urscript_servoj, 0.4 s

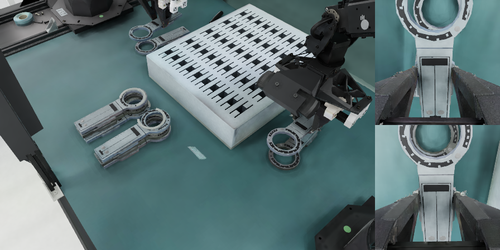R joints -19 -9 44 -2 56 -112, 92 -223 73, 0 -2 -100, -5 100 -2, 32. L joints 18 -8 44 0 55 99, 77 218 67, 0 3 -100, -14 99 3, 32. Camera -301 -386 510, 39 51 -77, 79 -62 -1
servoj([-0.3387, -0.1615, 0.7613, -0.0282, 0.9775, -1.9528]) # right
rq_move(133) # right
servoj([0.3056, -0.1351, 0.7649, 0.0050, 0.9618, 1.7234]) # left
rq_move(133) # left

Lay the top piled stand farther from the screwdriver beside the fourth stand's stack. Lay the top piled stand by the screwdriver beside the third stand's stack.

servoj([-0.1152, -0.1682, 0.6612, -0.0306, 1.0763, -1.0556]) # right
rq_move(255) # right
servoj([0.0453, -0.1646, 0.6831, -0.0015, 1.0457, 0.6822]) # left
rq_move(255) # left
